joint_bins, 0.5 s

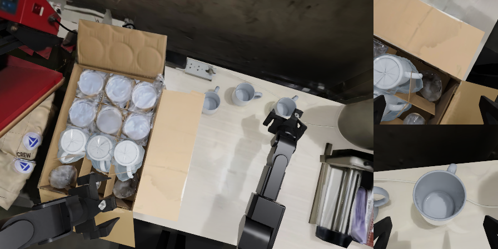R joints -31 8 -3 -60 -5 -3 42, 630 -312 136, 76 -13 -64, -17 -99 0, 99. L joints -7 -147 -4 142 107 -17 -9, 231 189 456, 24 -44 -86, -88 -47 0, 99. Camera 375 20 1127, 13 4 -99, 24 -97 0

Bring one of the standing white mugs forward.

98 129 128 207 128 131 79 252 128 128 128 128 128 128 128 253
